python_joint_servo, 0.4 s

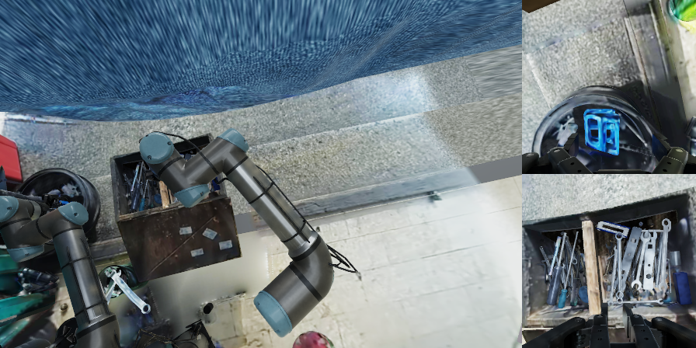R joints 100 -78 63 -82 -80 -146, 560 -34 430, 8 18 -98, -40 -90 -20, 21. L joints 86 -62 66 -101 -80 -54, 729 439 268, 13 16 -98, -78 63 0, 87. Camera 220 -188 1347, 21 -12 -97, -53 -85 -1
right.servo_j([1.742, -1.361, 1.102, -1.425, -1.401, -2.548])
right.gripper.move(0.021)
left.servo_j([1.507, -1.087, 1.153, -1.754, -1.403, -0.947])
left.gripper.move(0.087)

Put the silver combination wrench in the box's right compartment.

right.servo_j([1.744, -1.363, 1.100, -1.425, -1.399, -2.546])
left.gripper.move(0.088)
